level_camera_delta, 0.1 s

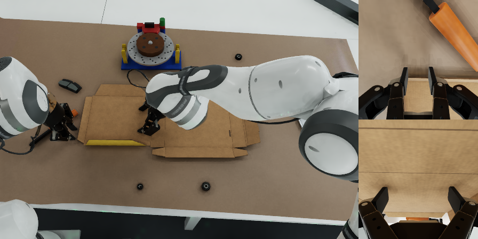R -113 829 453, -64 77 0, 2 1 -100, 87. L -338 810 389, 19 98 -2, -1 3 100, 35. Camera 837, 3 87 49, 100 -4 0

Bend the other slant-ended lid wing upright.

R503509496500499499499 L493506511504502502501
